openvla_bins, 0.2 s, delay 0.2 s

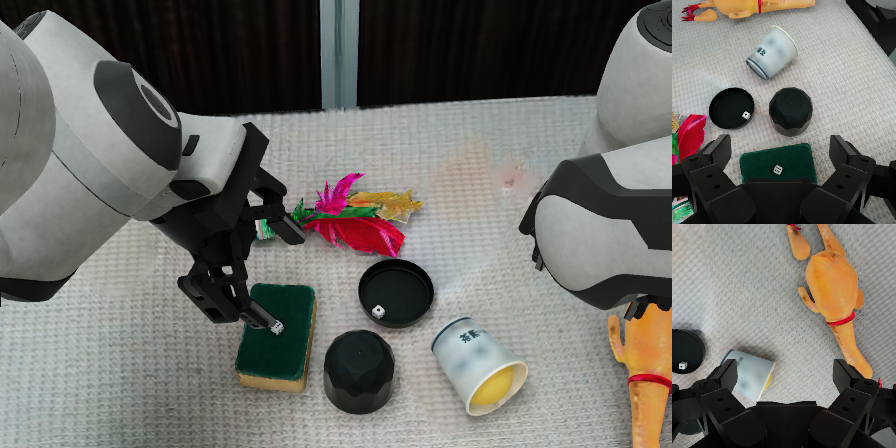R 232 56 926, 0 57 82, 81 48 -33, 84. L -52 51 942, 58 57 59, -28 81 -51, 85. Camera 955, 0 -57 -82

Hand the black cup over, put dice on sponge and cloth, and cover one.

128 128 128 128 128 128 254 128 128 128 128 128 128 255
